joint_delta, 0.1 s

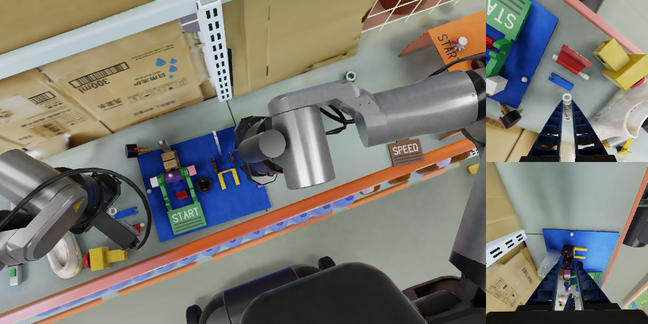R joints -102 -61 81 -120 -90 67 87, 351 -33 93, 20 23 -95, -98 4 -20, 28. L joints -96 80 -92 -110 -80 -71 8, 357 261 37, -1 0 -100, -53 85 0, 15. Camera 205 11 846, 18 -6 -98, -33 -94 0

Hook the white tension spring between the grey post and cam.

R500500500500500500500499 L408402487559566476598485
